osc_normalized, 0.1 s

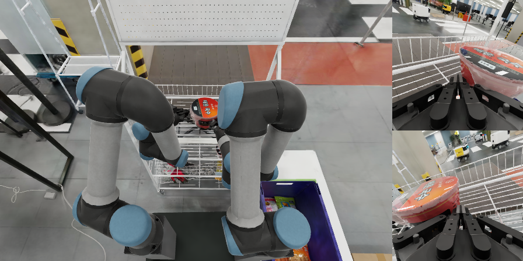R 473 -54 1001, 93 14 -34, 3 -95 -32, 1. L 529 81 1000, 63 -68 -36, -64 -73 25, 1. Camera -112 37 1817, 54 2 -84, 1 -100 -1

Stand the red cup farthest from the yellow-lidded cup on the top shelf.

[0.022, -0.022, -0.007, 0.000, 0.000, 0.000, 1.00, 0.024, -0.023, -0.006, 0.000, 0.000, 0.000, 0.99]
